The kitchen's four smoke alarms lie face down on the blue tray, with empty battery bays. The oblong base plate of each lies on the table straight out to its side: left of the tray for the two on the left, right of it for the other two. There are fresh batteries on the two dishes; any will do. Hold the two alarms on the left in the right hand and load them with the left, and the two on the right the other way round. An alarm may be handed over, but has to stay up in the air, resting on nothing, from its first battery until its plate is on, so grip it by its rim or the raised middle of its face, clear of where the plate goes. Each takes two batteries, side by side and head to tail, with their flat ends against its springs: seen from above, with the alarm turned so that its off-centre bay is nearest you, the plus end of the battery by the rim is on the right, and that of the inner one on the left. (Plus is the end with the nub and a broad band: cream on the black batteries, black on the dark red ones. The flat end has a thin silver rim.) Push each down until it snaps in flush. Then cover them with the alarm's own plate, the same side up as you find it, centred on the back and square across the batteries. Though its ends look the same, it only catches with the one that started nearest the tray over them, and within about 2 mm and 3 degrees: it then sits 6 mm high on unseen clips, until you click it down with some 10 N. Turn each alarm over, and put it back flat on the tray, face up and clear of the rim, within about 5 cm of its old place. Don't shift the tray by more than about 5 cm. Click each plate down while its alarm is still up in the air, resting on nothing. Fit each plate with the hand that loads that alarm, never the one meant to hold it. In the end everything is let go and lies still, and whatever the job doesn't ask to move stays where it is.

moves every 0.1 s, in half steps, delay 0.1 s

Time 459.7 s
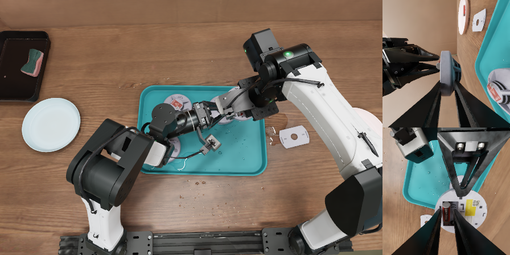C570 R533664319484599504464490593023 L524669323593501536494599513023

R496462496512502504500
R488454492515502501500
R490458493515502501500
R494466495511502501500
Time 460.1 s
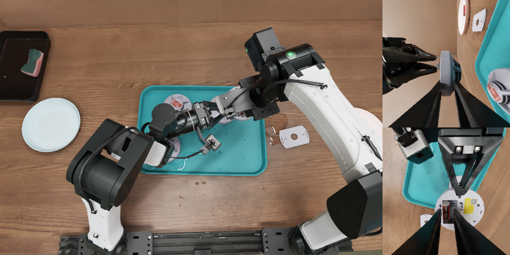C570 R532662319483598506464488593023 L524669323593501536494599513023

R499476497509504500500
R500478500509504500500
R500478500507504499500
R501478498507502499500
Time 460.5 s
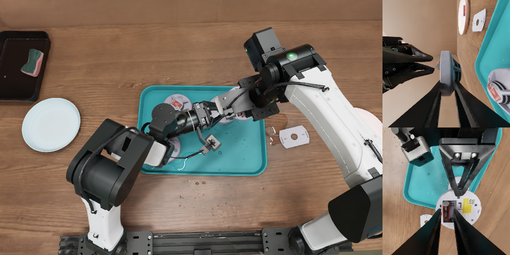C570 R532661319482598507464487593023 L524669323593501536494599513023

R500480500507502499500
R500486500507502499500
R501492503
hold
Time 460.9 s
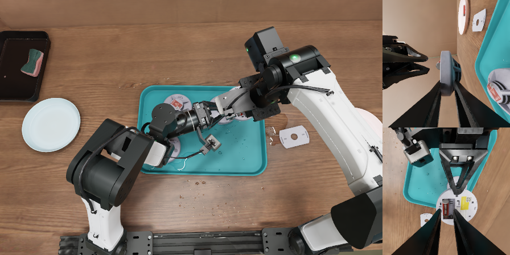C570 R532658318483598510465484592023 L524669323593501536494599513023

hold
hold
hold
hold
R495514497494496499485
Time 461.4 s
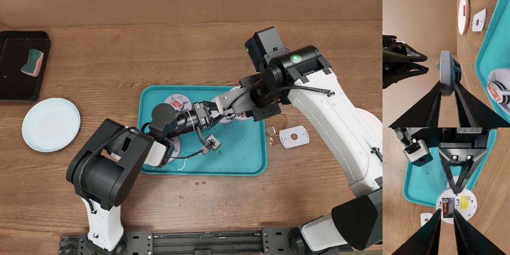C570 R532658318483598511466484593023 L524669323593501536494599513023

R490526497491494500485
R489534499489496499494
R491542500486496497500
R494550499484496497500
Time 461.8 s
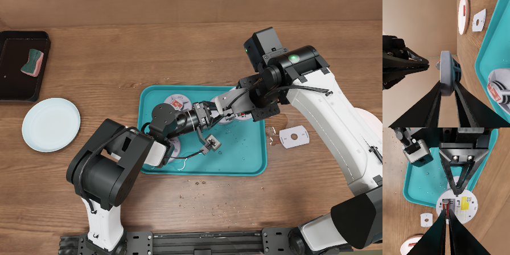C570 R532659318483598510465484593007 L524669323593501536494599513023

R495552497482496496500
R496556494480496495500
R496562489478496496500
R498572486476496495500 L500496500
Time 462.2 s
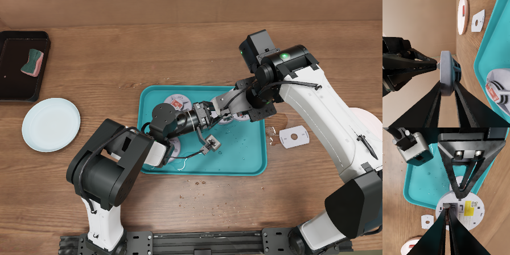C570 R531664319486599505465490593007 L524670323593502536493599512023

R503584481470498492500 L500494500
R503576481475498492500 L501490498
R504562482478498494500 L503490499
R504554482481496493500 L502482501504502496490
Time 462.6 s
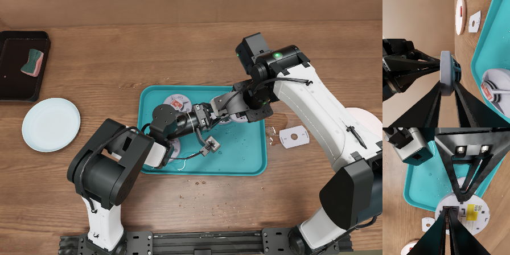C570 R531668318486599500465495593007 L524671323593504536492599510023

R504554482481496493500 L502482501504502496490
R504534488488498496500 L504482502
R501514494496498500500 L504482500
R499492497503498504500 L502484501
R498474499509496504500 L502488501
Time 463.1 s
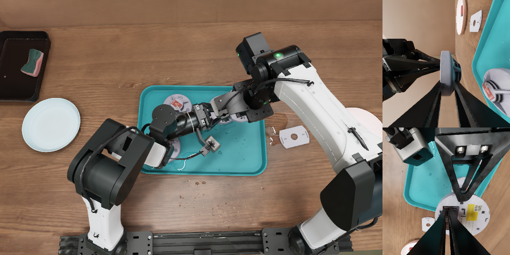C570 R531667318486599501465494593007 L524670323593502536493599512023

R499464497511496505500 L502496501
R500454496514498507500 L503504499
R509458500513498504500 L501510498
R519466503512498499500 L497520501495496506490
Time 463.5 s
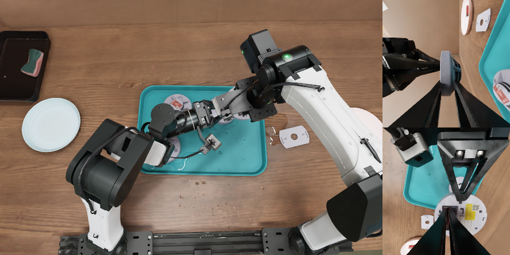C570 R531661318484598508465487593007 L525666323594498534496599515023

R525480508509500495500 L496522503495496506490
R524486510509498495500 L496516503498496504490
R526484511509500495500 L496512503
R527484509509500495500 L496512503
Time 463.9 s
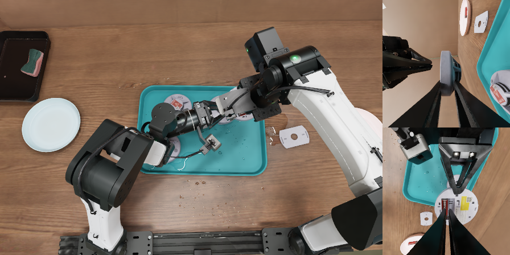C570 R532658319484598511465484592007 L525667323594500534495599513023

R525486508507500495500 L497510501
R525488508507500495500 L497512501
R522490509506498496500 L498510499
R517490506 L498510499
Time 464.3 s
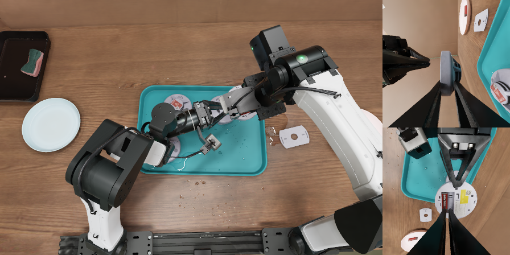C570 R535656320487598515465481592007 L525667323594500535495599514023

R513492504 L499510497
R510494503 L499510497
R509494504 L499510497
R507494504 L499510497
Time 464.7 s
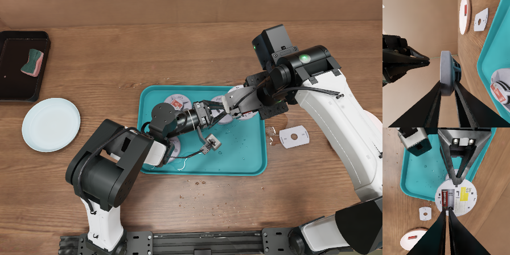C570 R536656320487598516465481592007 L524667323594500535494599514023

R507494504 L499508497
R505494503 L499508497
R504496502 L500506500
L500506500
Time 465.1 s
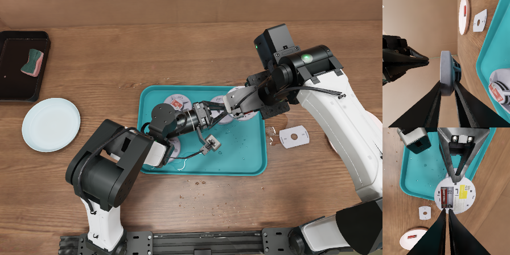C570 R537656320487598516465480591007 L524668323594501535494599514023

hold
hold
hold
hold
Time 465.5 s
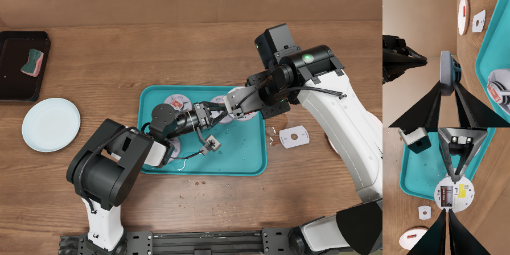C570 R537656320487598516464480591007 L524669323594501535494599513023

hold
R521500499499510502500
R539502497496520503500
R586510489493544505500
R620524479488562507500
R642540474484580510500
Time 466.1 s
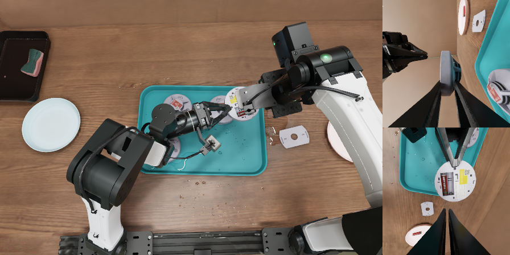C570 R544654321488598519473479594007 L524669323594501535494599513023

R643546477484586514500
R639558484485590517500
R637564489486592520500
R632568485486594520500
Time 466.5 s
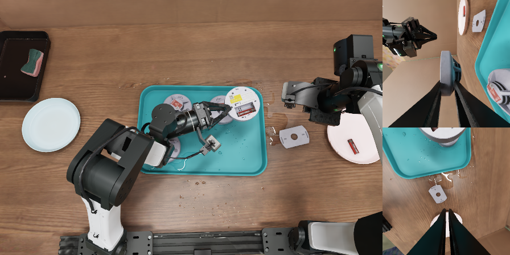C570 R575660318494598518525484596007 L524669323594501535494599513023

R630572481487594522500
R627582469486592524500
R624588456485592526500
R616590446487590527520
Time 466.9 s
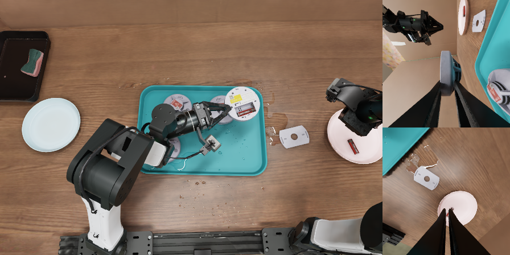C570 R602667315498598519570488571007 L524669323594501535494599513023

R610594440489588528520
R579604448490568524510
R554612458493550523500
R518600473495526520500
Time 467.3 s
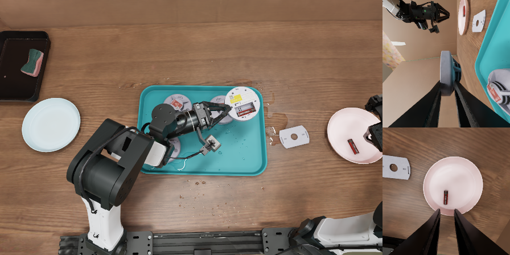C570 R623679307500599517594494535026 L524669323594501535494599513023

R497586483496512518500
R484560492495504515500
R478542494496502513500
R479534497496502513500
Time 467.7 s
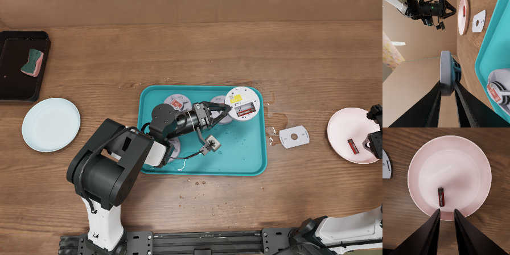C570 R627688305499599516596497528026 L524669323594501535494599513023

R479532497498502513500
R479530497498502513500
R479530497496502512500
R484524497496502512500
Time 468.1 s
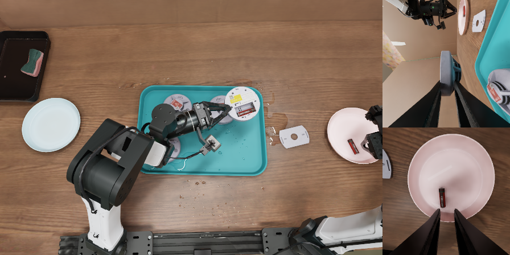C570 R626689304497599516596498528026 L524669323594501535494599513023

R489516499498502508500
R493506501
R496502500
hold
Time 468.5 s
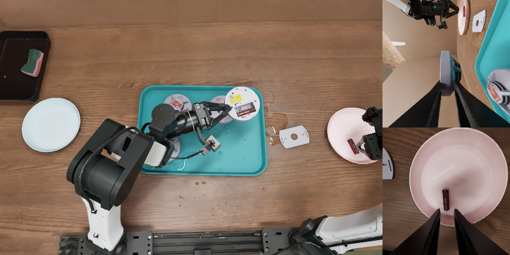C570 R624691304493599515596503527026 L524669323594501535494599513023

hold
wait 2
R499514497498494499500
R500524496498490499500
R501524494498490499500
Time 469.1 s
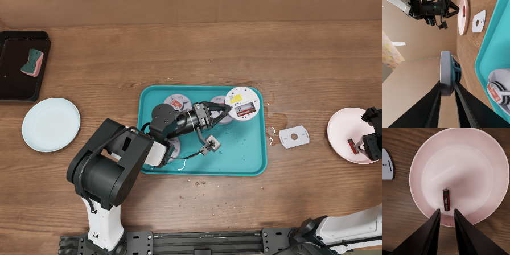C570 R624692304493599515596503527026 L524669323594501535494599513023

R502520496501490498500
R503516499502492496500
R504518497501494498500
R502518496
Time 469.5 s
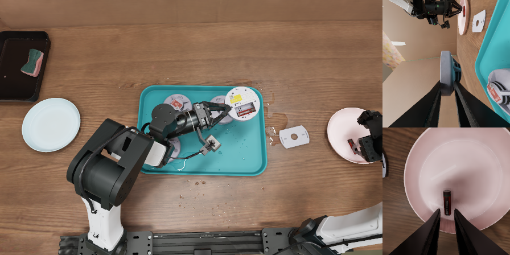C570 R624696304493599515596503529026 L524669323594501535494599513023

R504514497
R504512497
R505514498
R505510498
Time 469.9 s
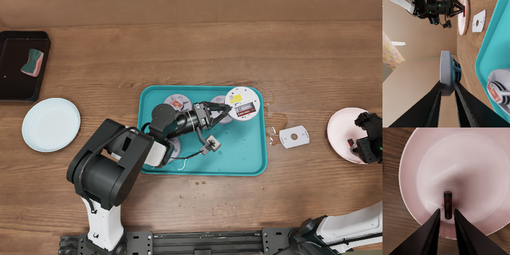C570 R624699304492599515595503530026 L524669323594501535494599513023

R504506497
R504500497
R504500500
R504500500
R504500500
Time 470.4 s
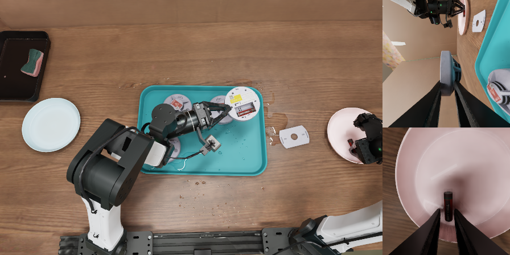C570 R624700303492599515595503530026 L524669323594501535494599513023

R503498499501498498474
R503498499500498500474
R500500500500498500489
R500498500500500500488
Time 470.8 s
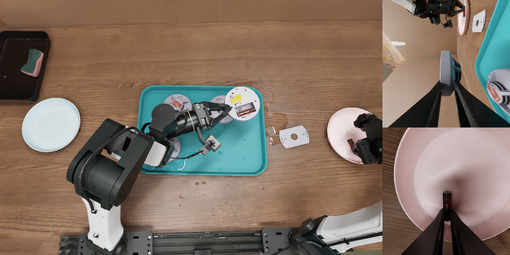C570 R624700303492599515595503531013 L524669323594501535494599513023

R500498500500500500488
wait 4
R501476503
R503454504
R485414526501486494490
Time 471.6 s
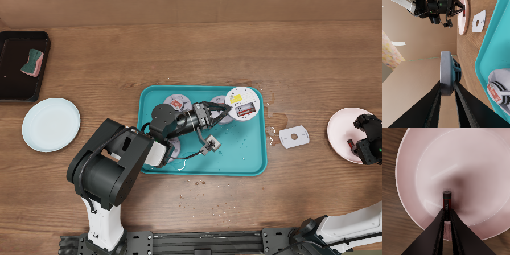C570 R623699302491599513595505532013 L524669323594501535494599513023

R471378555505470485490
R440372582510448476490
R416388594510434471490
R393408581505426471490
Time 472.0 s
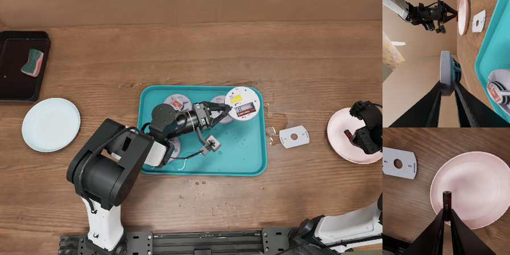C570 R616687307489599510590506543013 L524669323594501535494599513023

R386414569505424471490
R382410553508424470490
R381404546512424470490
R377404533514424471490
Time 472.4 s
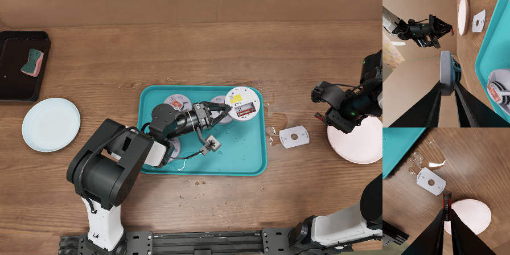C570 R594677318494600505564500577013 L524669323594501535494599513023

R375404523516424472490
R373406509518424473490
R370406501520422474490
R374422503519424476490
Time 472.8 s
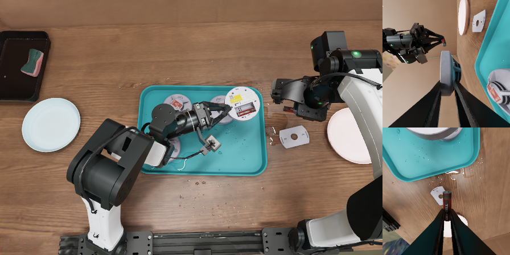C570 R569666321500600506524494597013 L524669323594501535494599513023

R378438509520424477490
R393466519520436478490
R403490526516444481490
R439508524510468485490
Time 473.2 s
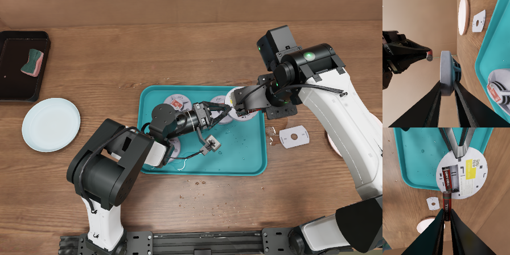C570 R546657320504599515481486597013 L524669323594501535494599513023

R465510521508484488490
R489498517509496491490
R495492515510498494490
R497490514509498495490
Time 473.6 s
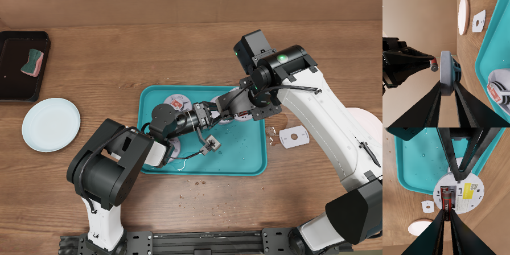C570 R538660321506598516467487593013 L524669323594501535494599513023

R498490513509500495490
R499490511507500495490
R499490511506500496490
R499490511506500496490
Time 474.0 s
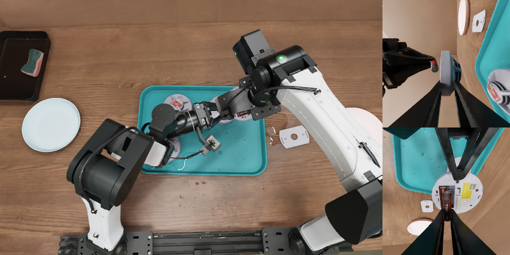C570 R538660322507598518467486593013 L524669323594501535494599513023

R498492508
R497496505
hold
hold
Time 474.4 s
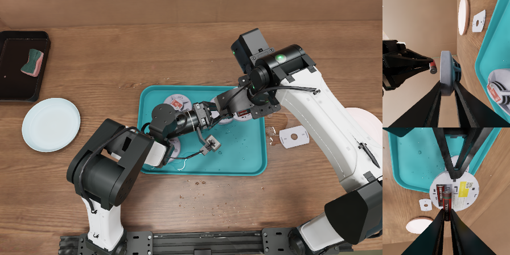C570 R538659323508598520466484593013 L524669323594501535494599513023

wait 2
R499506502498500499490
R499512502496498498490
R499516502
R499516502496498498490
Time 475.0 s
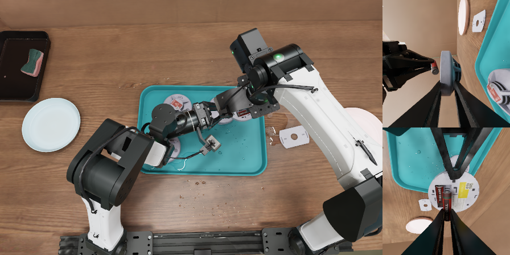C570 R537660323509598519466485593013 L524669323594501535494599513023

R501514498
R501516498495500497490
R497514496
R494514495
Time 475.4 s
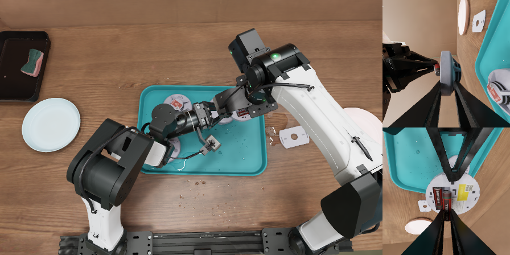C570 R537662324509598518466486593013 L524669323594501535494599513023

R492510494
R494508495
R497508496
R499510497
